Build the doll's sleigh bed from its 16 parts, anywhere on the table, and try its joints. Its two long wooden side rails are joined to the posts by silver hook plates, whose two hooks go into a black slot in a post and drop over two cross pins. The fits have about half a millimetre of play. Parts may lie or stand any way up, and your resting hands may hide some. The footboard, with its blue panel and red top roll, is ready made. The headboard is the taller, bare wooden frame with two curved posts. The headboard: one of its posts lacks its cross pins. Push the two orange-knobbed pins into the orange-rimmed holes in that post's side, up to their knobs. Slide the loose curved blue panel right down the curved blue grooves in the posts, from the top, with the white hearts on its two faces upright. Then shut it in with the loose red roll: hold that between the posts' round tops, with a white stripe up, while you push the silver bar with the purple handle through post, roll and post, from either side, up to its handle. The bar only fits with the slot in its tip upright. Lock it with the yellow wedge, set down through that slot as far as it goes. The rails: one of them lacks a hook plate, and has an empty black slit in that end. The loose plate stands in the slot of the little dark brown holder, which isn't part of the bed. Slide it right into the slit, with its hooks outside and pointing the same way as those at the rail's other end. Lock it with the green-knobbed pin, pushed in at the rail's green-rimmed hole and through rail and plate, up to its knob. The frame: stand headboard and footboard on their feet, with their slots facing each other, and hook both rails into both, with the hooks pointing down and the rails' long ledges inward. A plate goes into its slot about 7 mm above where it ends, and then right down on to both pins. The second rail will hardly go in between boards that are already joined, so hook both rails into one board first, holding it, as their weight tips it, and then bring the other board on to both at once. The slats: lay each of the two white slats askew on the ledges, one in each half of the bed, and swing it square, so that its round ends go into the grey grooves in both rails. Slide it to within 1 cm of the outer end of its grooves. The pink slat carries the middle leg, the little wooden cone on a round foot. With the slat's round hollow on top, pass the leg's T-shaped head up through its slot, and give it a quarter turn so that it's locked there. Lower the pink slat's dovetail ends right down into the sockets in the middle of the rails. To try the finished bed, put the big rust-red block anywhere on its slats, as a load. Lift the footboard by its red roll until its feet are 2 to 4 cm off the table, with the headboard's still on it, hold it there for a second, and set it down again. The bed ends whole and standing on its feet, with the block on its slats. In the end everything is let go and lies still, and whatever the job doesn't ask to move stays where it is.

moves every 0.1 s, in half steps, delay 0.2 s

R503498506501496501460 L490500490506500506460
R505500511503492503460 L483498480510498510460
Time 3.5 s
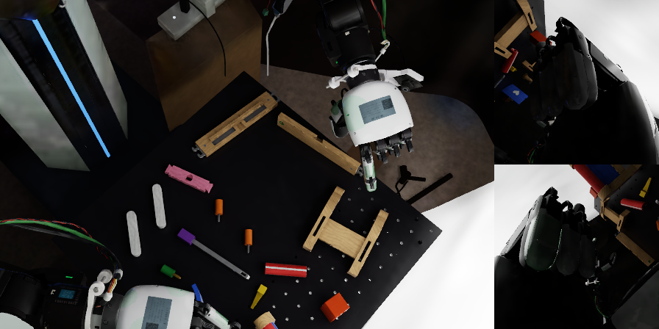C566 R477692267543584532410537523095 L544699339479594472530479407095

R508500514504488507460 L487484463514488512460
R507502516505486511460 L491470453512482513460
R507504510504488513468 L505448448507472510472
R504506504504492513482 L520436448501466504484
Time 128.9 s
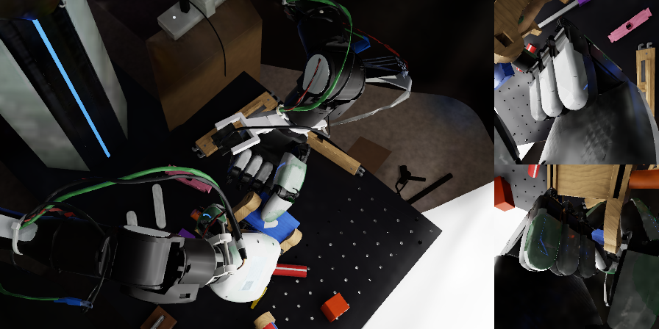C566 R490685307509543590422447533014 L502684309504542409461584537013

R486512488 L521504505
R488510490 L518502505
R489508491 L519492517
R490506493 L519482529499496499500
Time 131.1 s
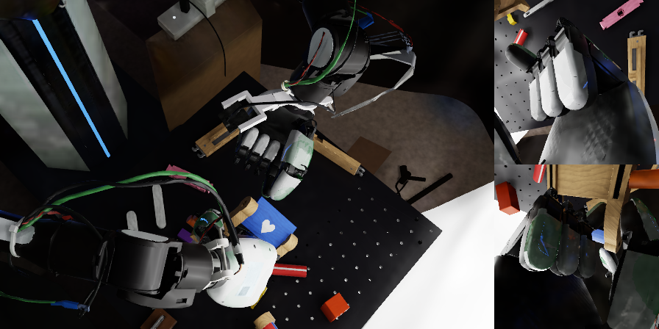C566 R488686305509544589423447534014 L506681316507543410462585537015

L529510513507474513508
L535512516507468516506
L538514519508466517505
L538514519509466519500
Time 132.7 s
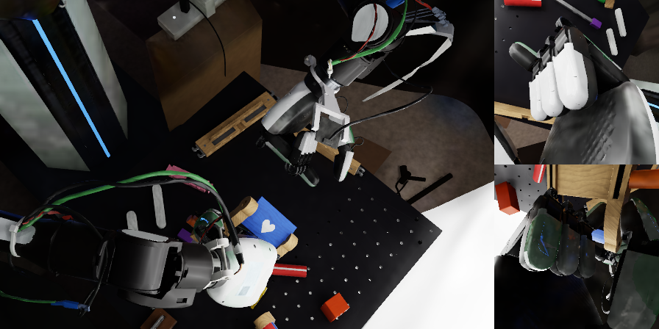C566 R488687305508544590422447533014 L527686325543572446412547493024

R519524520506484478490 L539514521509464519500
R525528526508482473490 L538512516508464517500
R526530527508482473490 L539512518508466517500
R526532530506482472490 L536512518508466517500
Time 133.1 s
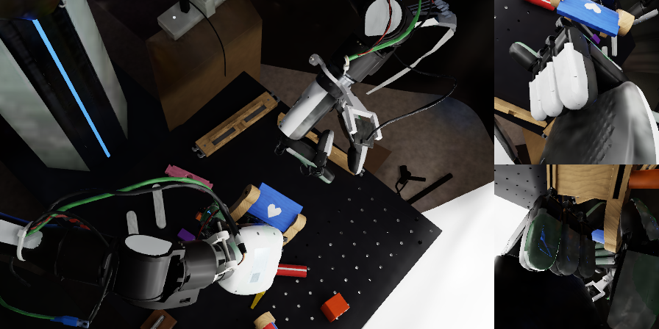C566 R491689310502539592411458520014 L533688328544581461410536474024

R525534535506482472490 L538514519507464519500
R523536539508482473490 L535514516507466519500
R522536540508482473490 L534514515508466517500
R520536541508482473490 L535512516508466517500
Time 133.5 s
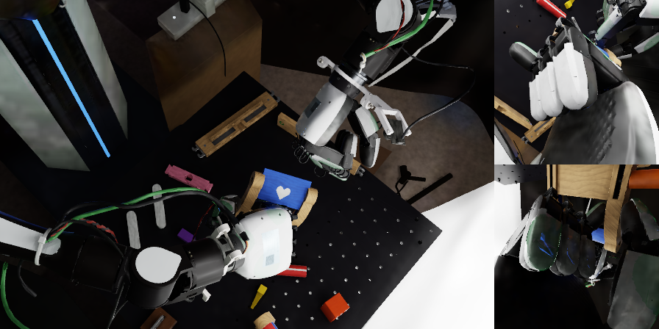C566 R497694316497536593402479505014 L539690330539589475415525454024

R519534543506482475490 L534512515507468519500
R509524530505488485490 L524510510504480510500
R508522526505490487490 L524510510505480509500
R509520521503492486490 L520510512507476513500
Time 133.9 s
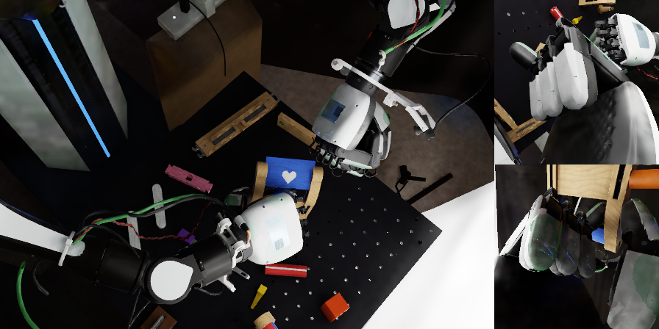C566 R501700323494534594400499494014 L546691333532594488424518437024

R507518516503494489490 L517508509505480511500
R501520513503496494490 L518508508504486507500
R500518508 L513508507503488506500
R500518503 L511508506503490506500
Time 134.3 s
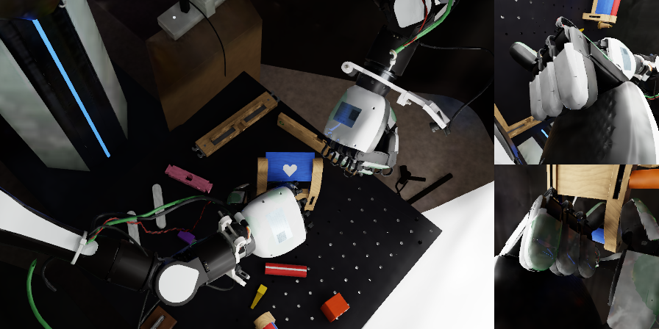C566 R502703326492533594401507489014 L549692335526596495432514428024

R500516503 L510506507503490506500
R500512503501498499490 L510506507503490506500
R500506503 L508506506501490504500
L511506506503490506500
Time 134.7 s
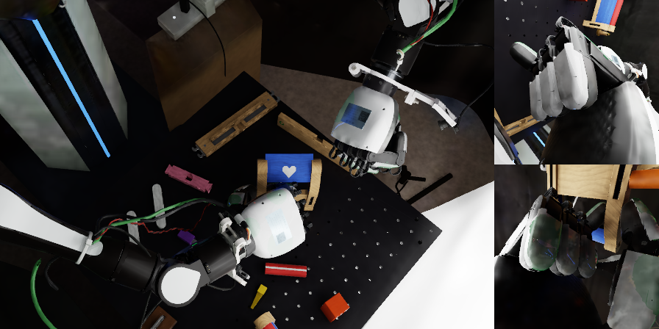C566 R502707327492533594401508489014 L551693336522597498437512424024

L508506506503494503500
L504504504
L500504503
L500504503
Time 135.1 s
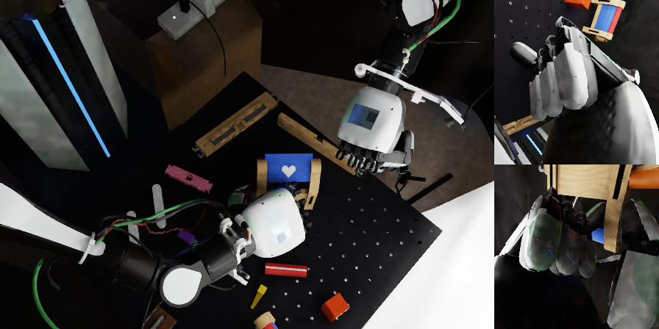C566 R502707327492533594401508488014 L553693337520598499441511420024

L500504503
L500504503
hold
hold
hold
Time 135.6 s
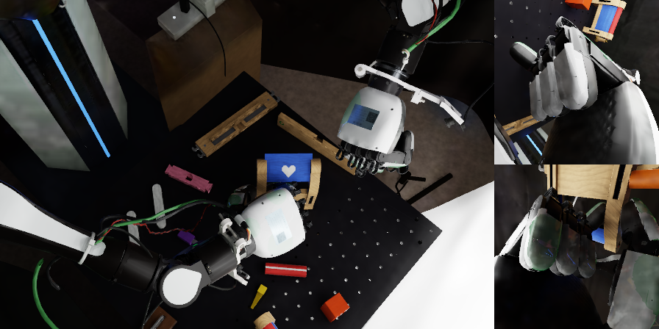C566 R502707327492533594401508488014 L553694337520598500441512420024

R500504500
R499510499
R499512499
R499512501
R500506503
hold
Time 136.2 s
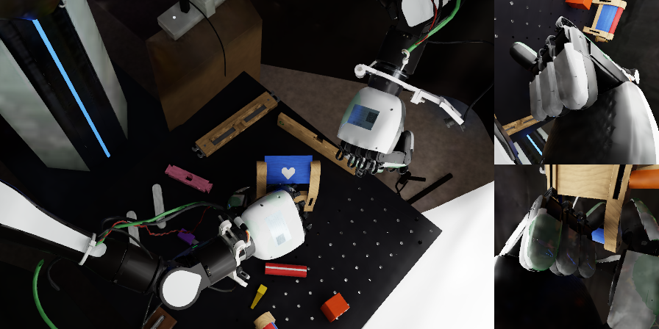C566 R502708326492533594401508488014 L553694337520598500441512420024

hold
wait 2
R499502501500500500514
R500502500500500500513
R500502500500500500509
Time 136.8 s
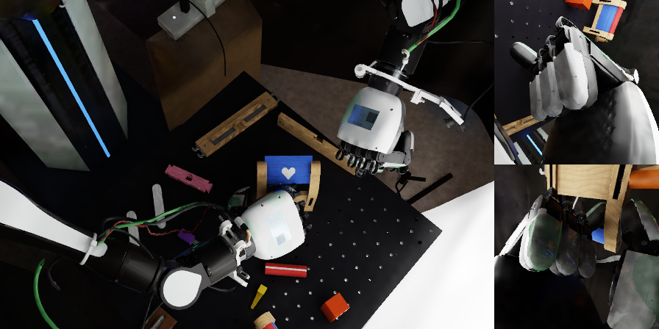C566 R502709327492532594401508489014 L553694337520598500441512420024

R499504499499500499506
R499504499499500501505
R499502499499500501505
R499502499500500500505
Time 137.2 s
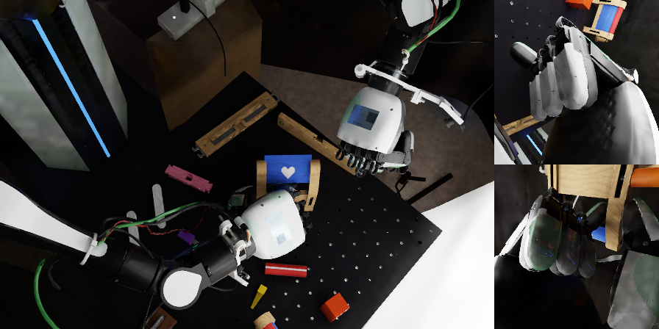C566 R503708327492532594401509489016 L553694337520598500441512420024

R499502499500500500505
R500498486500500500505
R503496472500500500505
R504496463500502500505
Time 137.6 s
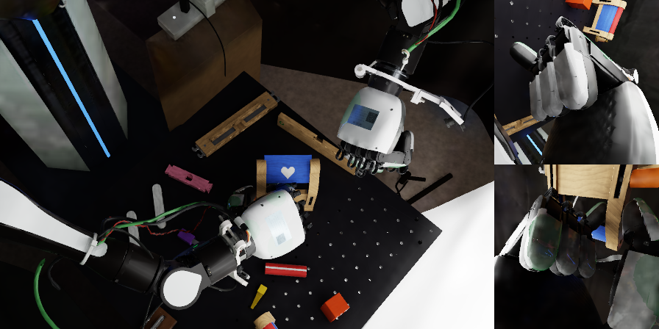C566 R502708327492532594401509488016 L553694337520598500441512420024

R504496460
R498496463494498497512
R494496464487496495512
R485496473480494491511
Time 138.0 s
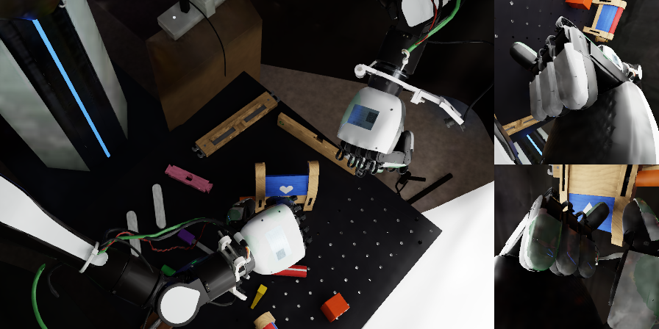C566 R502708320492532594401509489017 L553694337520598500441512420024

R478494480475490488508
R468494484472486485506
R465494484468486484505
R462496486469486485505 L489502486501494504500
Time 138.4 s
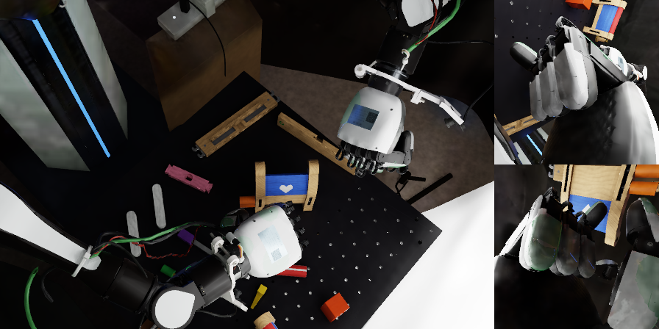C566 R500708317488547588403513480023 L553694337520598500441512420024

R461496488469486485505 L478502471503490509500
R462498489469484485505 L463504450504484513500
R462498492468484484505 L452506435505480514500
R475496494482492490505 L464502448501490507500
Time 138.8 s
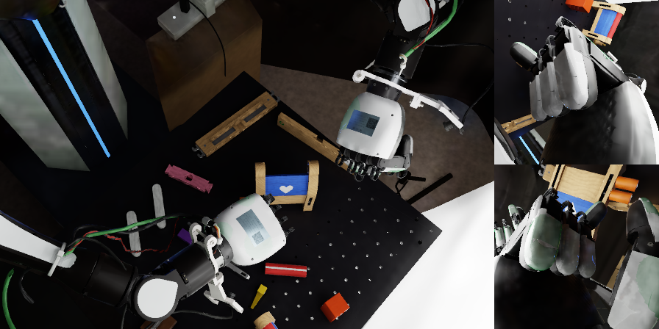C566 R494709315486567573408518466024 L551695335515599504446511417024

R475498497485492493505 L460504447500490508500
R472506494479490490505 L455510444502482514500
R473506498480490491500 L464510448503484511500
R472504499482490492500 L459514440501486513500
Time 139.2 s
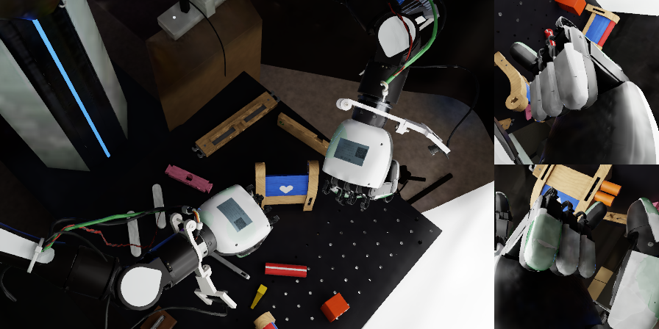C566 R489709314487579560412519456024 L543697326505600508455509411024

R472506497478488488500 L455518435500482517500
R473504498482490490500 L463518441498482513500
R470504498482490492500 L457524444498484516500
R472506497479488490500 L455532444498484518500
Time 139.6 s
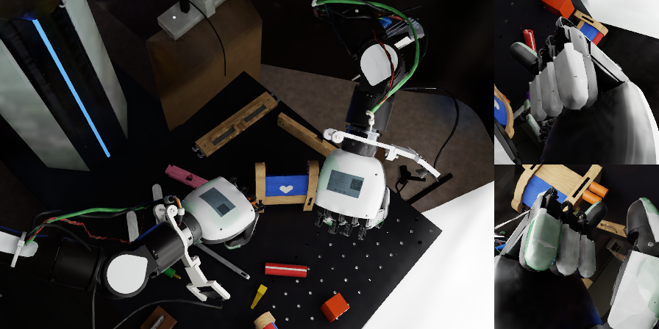C566 R485710314489588547418519446024 L536699316494599508466506406024

R473504498480488491500 L459532448500486517500
R472506499480488491500 L456538451501486516500
R473506498478488488500 L450542451501484518500
R473506498482490490500 L453542456501486516500
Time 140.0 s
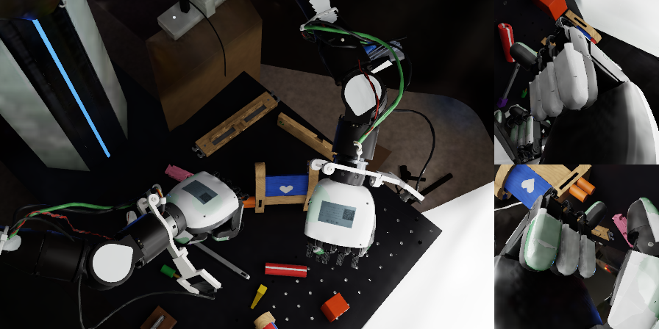C566 R481712313492594533425516436024 L529704307481598506477502403024

R469506499479488490500 L453546459501486516500
R468508498475486488500 L454546461501486516500
R472506499482490492500 L465538472501490510500
R469506499480490491500 L474538484501496504500
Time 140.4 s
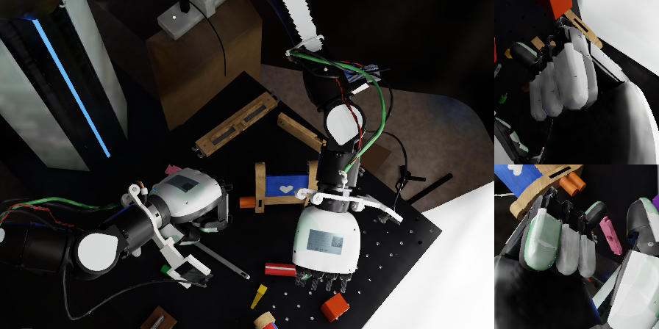C566 R477713313499598517432512428024 L522711299470595504487500401024

R470506495476486487500 L479536490
R472506499485490493500 L490528496
R475510499486492494500 L496516498
R477514497482490492500 L500504497
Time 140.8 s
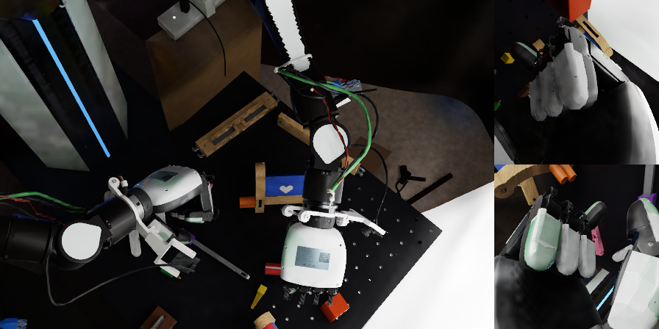C566 R473714313507600503440507420024 L517718297466594503490500400024

R479514501487494495500
R487514501
R493514498
R497516497499500501500
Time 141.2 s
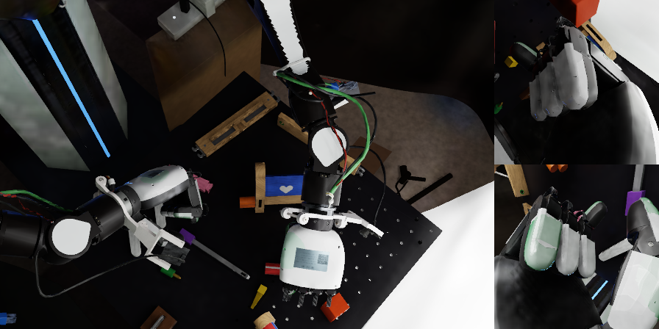C566 R470716313512599494445502417024 L517719296466594503491500400024

R499518499
R501518499497498500500
R500516500
R500510500
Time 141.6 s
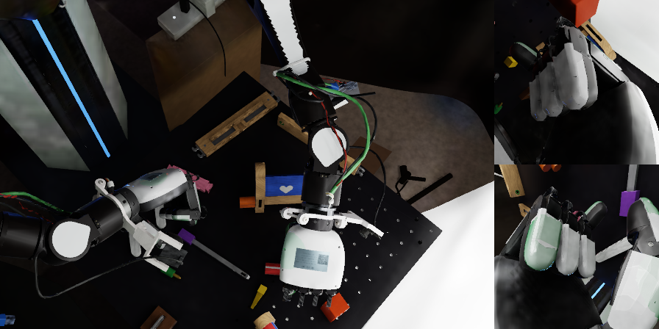C566 R469718312512599493445501417024 L517719296466594503491500400024

R499504499
hold
hold
R501512499 L496508501
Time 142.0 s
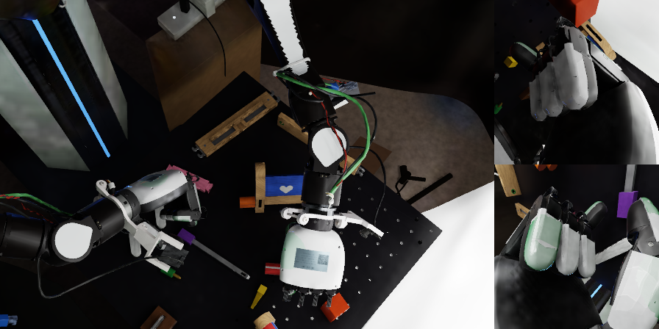C566 R469720312512599492445500416024 L517719296466594503491500400024

R501522499 L493516501
R500524500 L494518503
R501520501 L494520503
R501516501 L493518501
R501516501 L494518503
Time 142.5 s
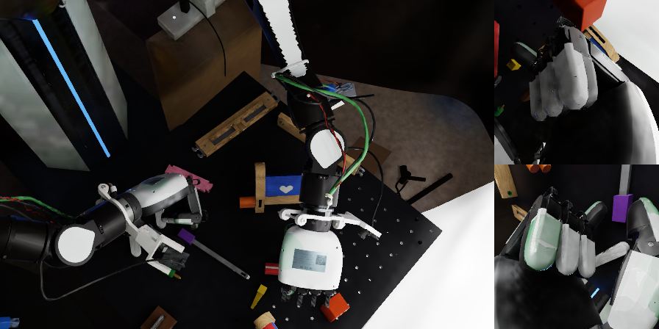C566 R469723312512599492445500416024 L516721296466594503491500400024

R500514503501500501496 L494516503501500501495
R499512501 L496514501500500503495
R501510501 L499508501500500500476
R501510501 L499504501500500500478
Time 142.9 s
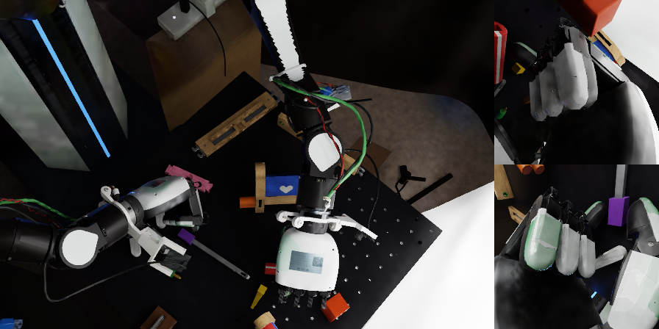C566 R469725312512599492445500417024 L515724296466594503491500400024

R500510503500500500477 L499502501500500500488
R500510503499500499477 L499502501500500500488
R500508506500500500487 L500502503500500500488
R497508506500498503489
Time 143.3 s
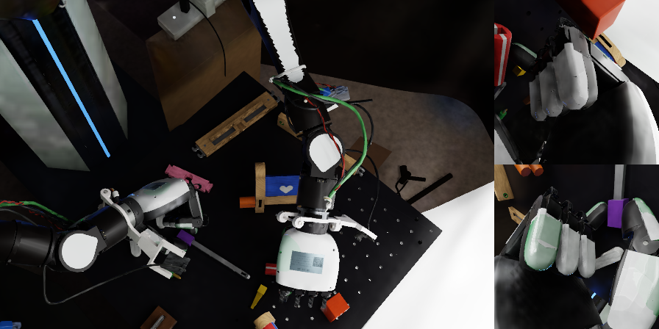C566 R470725311513599493445501417015 L515725296466594502491499400016

R498506507500498503489
R500506506501500501489
R498506504
R498506504
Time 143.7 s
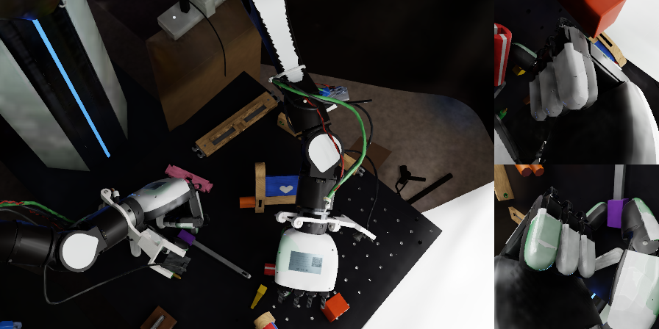C566 R470725311513599492445501417015 L515725296465594502491499400016

R498506504
R498506504
R498506504
R498506504
R498506504
R498506504
R498506504
R498506504
R498506504
R498506504
R498506504
R498484504 L501480501
R498464507500498500490 L501458501
R494444514499490499490 L504436510500500503490
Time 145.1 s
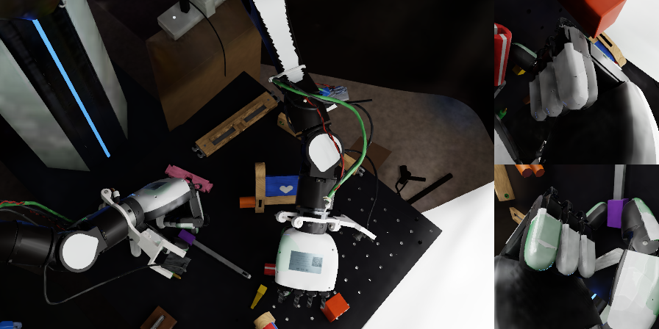C566 R470725311513599493445501417015 L515725297465594503491499400016

R493430515500484497490 L509420519498498504490
R488422522499476496490 L515406536500496506490
R484420529497470497490 L519402551501494507490
R478422535499464496490 L518398563498494507490
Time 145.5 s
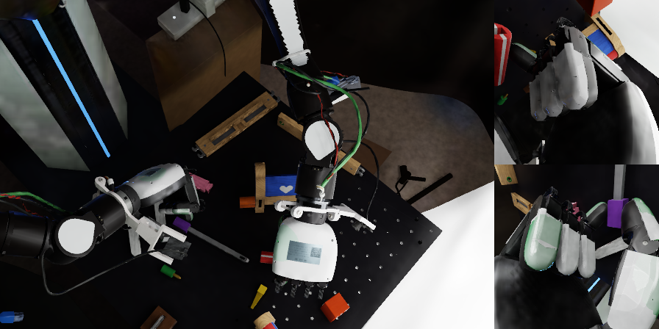C566 R468718316510599494452499412015 L513717301463592507490504401016

R478422538500462494490 L518398568497492506490
R478436532502468493490 L515410568496492504490
R482448528503472492490 L516420563494492503490
R484460521502476493490 L511434555494492503490
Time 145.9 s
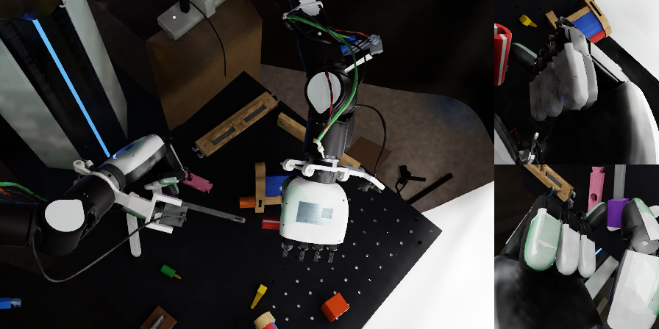C566 R463706324512599495474498403015 L514701312458590508494506400016

R490470515502478493490 L509442558493492504490
R495474513503482492490 L504450560493494504490
R497480511503484494490 L507458557494494503490
R498486504502490496490 L508470537496494501490
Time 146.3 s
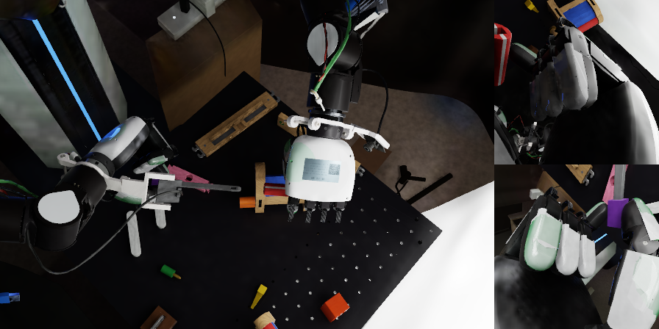C566 R461700329516599499491500400015 L514691323455589504498504400016

R503488503502494496490 L506482530496494501490
R503490503503494494490 L504490530494494503490
R503490503503494494490 L499494528496494504490
R499492501503496497490 L502496526497494503490
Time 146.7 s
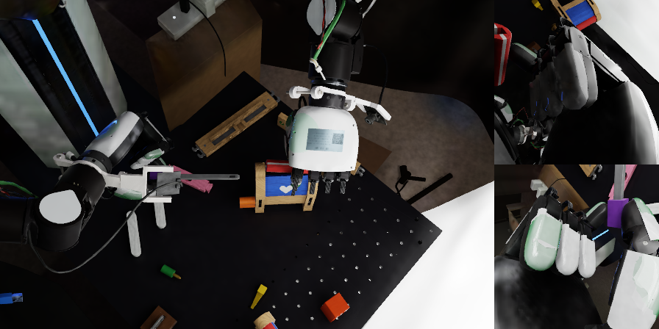C566 R460699330518598501498501400015 L515687330454589501501502400016

R500492500 L504498518
R500492497 L504502507
R500494497 L503506500
R500494497 L503510497
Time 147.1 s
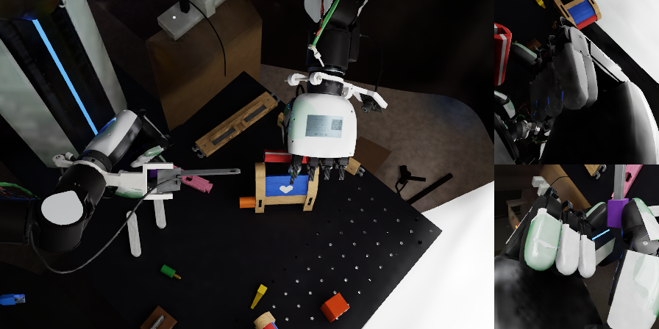C566 R460698331519598502500502400015 L514687334453588499503501400016

R500494497 L502510496
R500494497 L502508496
R500496497 L502502496
L500498497
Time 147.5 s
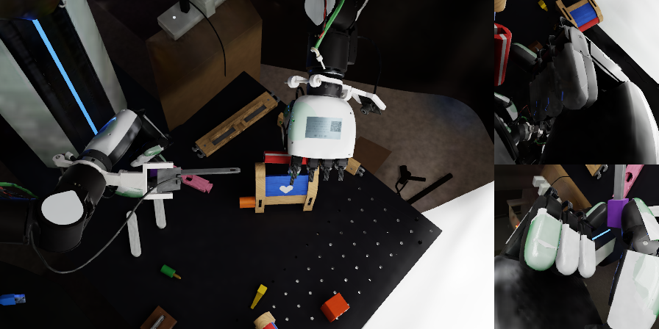C566 R460698331520598503501503400015 L515690335453588499503501400016

L499496496
L500494494
L500494494
L500494494
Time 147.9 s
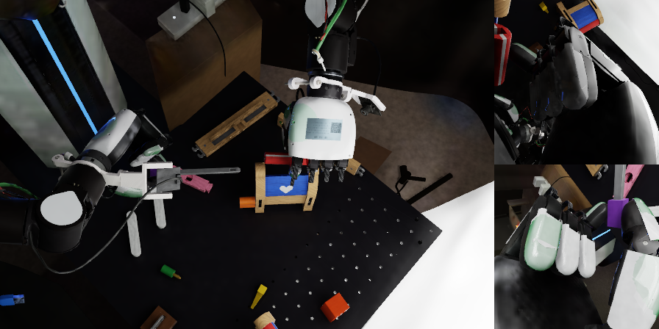C566 R460698331520598503501503400015 L515691335453588499503501400016

L500494497
L500496497
hold
L501504499501498499490
L503510497
L500508497
L497508497502500496490
L499508499503500494490
L500508500502500490490
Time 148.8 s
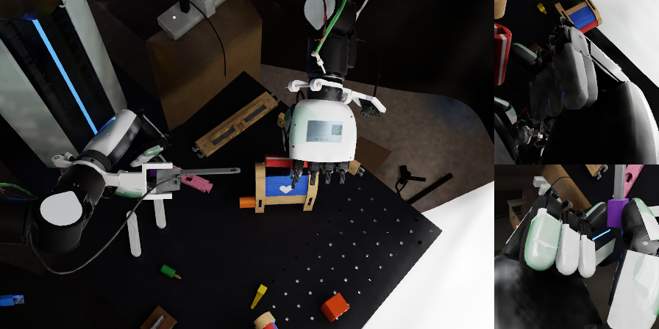C566 R460698331520598503501503400015 L515691334454589498504501400016

L503508503500498486490
L503508503502498484490
L499506501500498486490
L499504501500500492490
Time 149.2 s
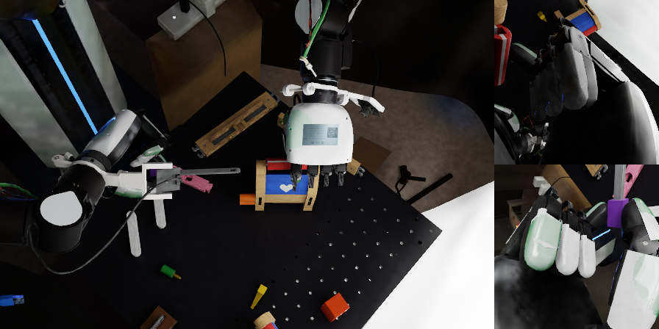C566 R460698331520598503501503400015 L516692333460592499506501400016

hold
L500502503
L503502503
L503502503
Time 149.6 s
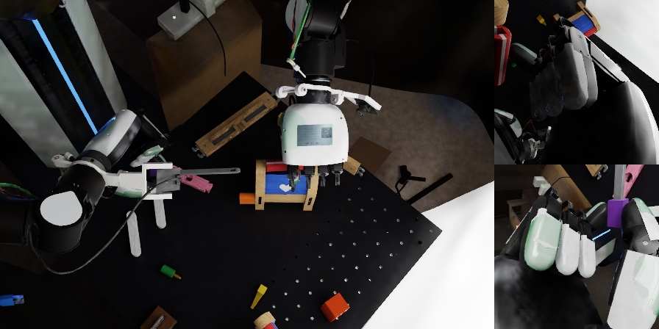C566 R460698331520598503501503400015 L515693333464593498507501400016

L501502501
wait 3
L501500501500504500490
L503498500501508499490
L501498501501510501490
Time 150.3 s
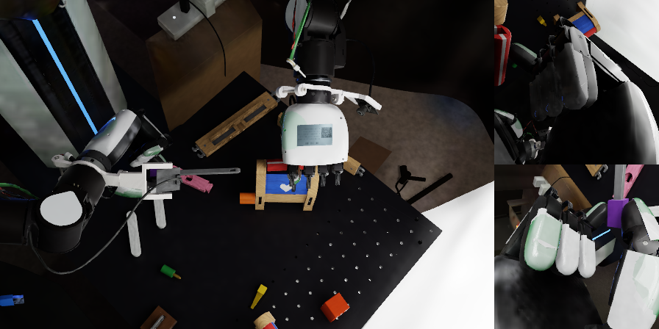C566 R460698331520598503501503400015 L515693333465594499505501400016

L500498500501510501490
L501504499
L501510499
L500512500
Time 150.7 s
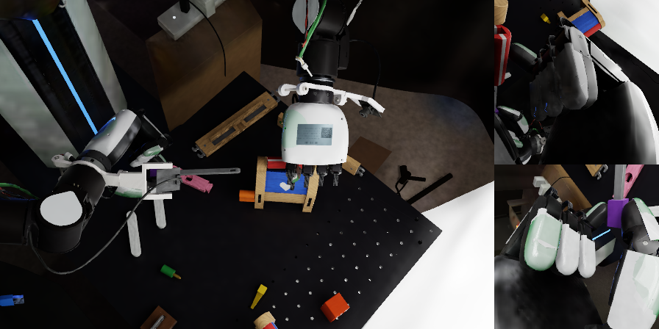C566 R460698331520598503501503400015 L516693334465594501500502400016

L501516504
L503516506
L503516509504502496490
L503514509504504496490
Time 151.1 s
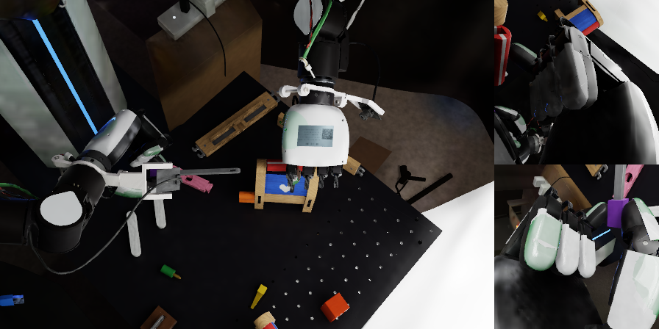C566 R460698331520598503501503400015 L516693333463593499501500400016

L503514509504504496490
L503514509504504496490
L503514509504504496490
L503514509506502497490
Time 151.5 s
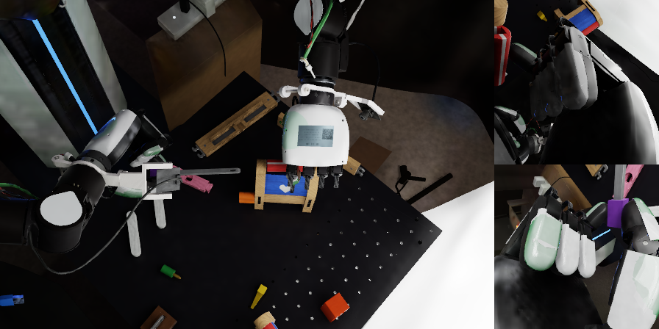C566 R460698331520598503501503400015 L515693333463593499501499400016

L503512509506502497490
L501512507504504496490
L501512507504504496490
L503512509504504496490
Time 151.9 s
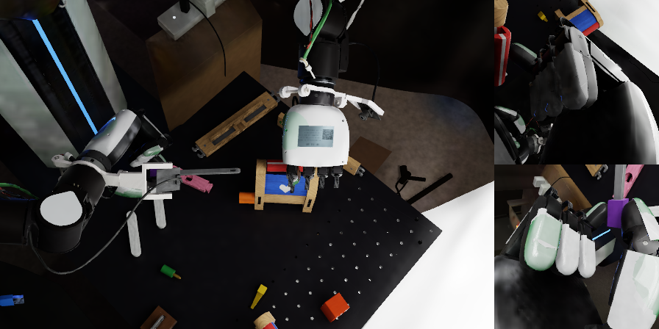C566 R460698331520598503501503400015 L515693333463593499501500400016

L503512509504504496490
L501512507504504496490
L501512507504504496490
L503510509
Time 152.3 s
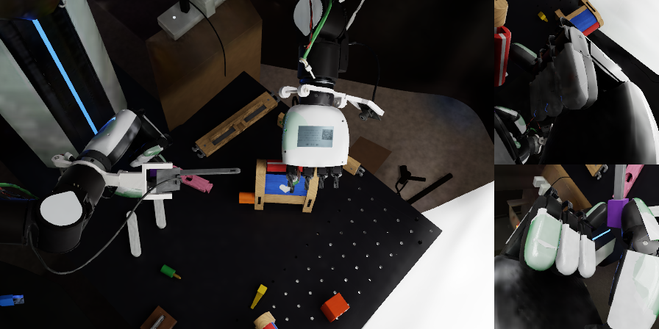C566 R461698331520598503501503400015 L515693333463593499501500400016

L501510507
L501508507
L503506506
L501504504
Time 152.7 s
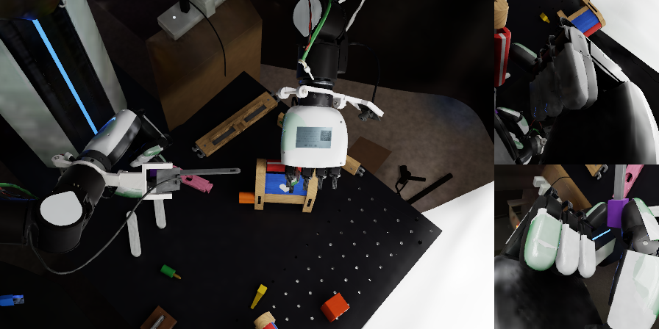C566 R461698331520598503501503400015 L515694333464593501500501400016

L501504501
hold
hold
L499490493496498504490
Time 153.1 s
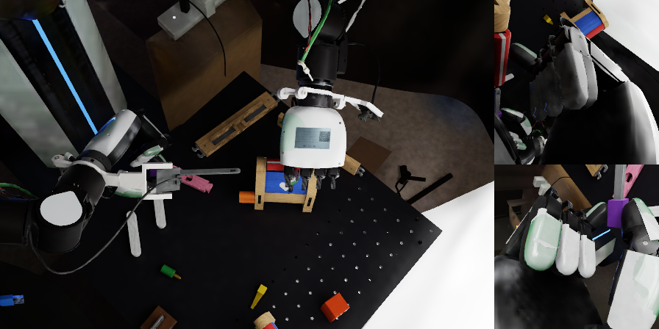C566 R461698331520598503501503400015 L516696334466594503498503400016

L497484489493496504490
L497488491494496503490
L499490493
L499494496
